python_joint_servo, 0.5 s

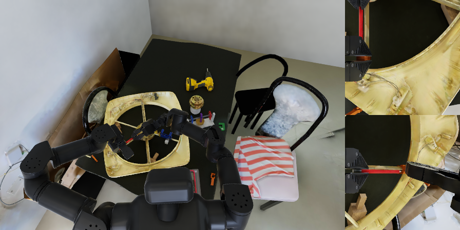R joints -73 -8 87 -53 -17 -17 52, 499 210 93, -7 73 -68, 69 53 50, 6. L joints -128 63 -138 -123 -11 8 -71, 416 293 102, 23 17 -96, -61 80 -1, 8. Camera -105 -22 1185, 57 -1 -82, -4 -100 -2
right.servo_j([-1.279, -0.133, 1.524, -0.931, -0.301, -0.288, 0.902])
right.gripper.move(0.006)
left.servo_j([-2.238, 1.092, -2.413, -2.149, -0.184, 0.137, -1.237])
left.gripper.move(0.008)

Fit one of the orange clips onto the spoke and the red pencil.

right.gripper.move(0.000)
left.servo_j([-2.184, 1.041, -2.366, -1.801, 0.072, -0.235, -1.227])
left.gripper.move(0.000)
